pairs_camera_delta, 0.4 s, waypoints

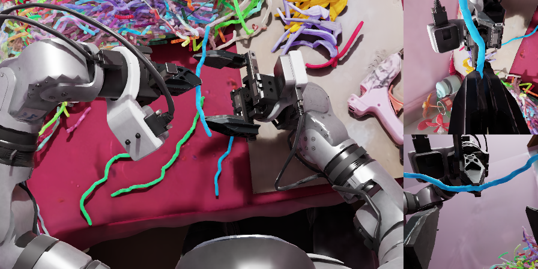R 5 -57 742, -81 -10 -57, -14 -92 36, 80. L -13 -61 709, 77 2 64, -61 34 72, 3. Camera 940, -12 -9 -99

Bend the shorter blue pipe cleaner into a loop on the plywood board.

R: position x=+0 y=+0 z=+0 | L: position x=+16 y=-4 z=+8 rotation rx=+2.7 ry=+0.0 rz=-5.0 grip=-3
